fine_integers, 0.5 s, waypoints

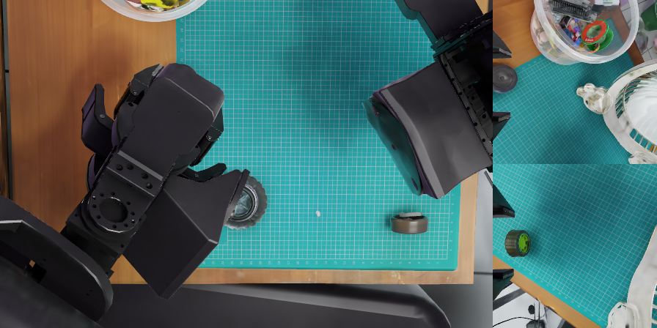R 428 -194 62, -12 -7 -99, 49 -87 0, 52. L 440 53 58, 50 -25 -83, -54 -84 -7, 57. Camera 453 6 712, -12 -2 -99, 1 -100 2
42786,-19357,6228,29981,7767,-2022,5196,44033,5348,5846,27813,-8521,8872,5655

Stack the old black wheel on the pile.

42759,-19339,6215,29991,7770,-1992,5306,45257,5833,5345,28098,-7889,9109,5714
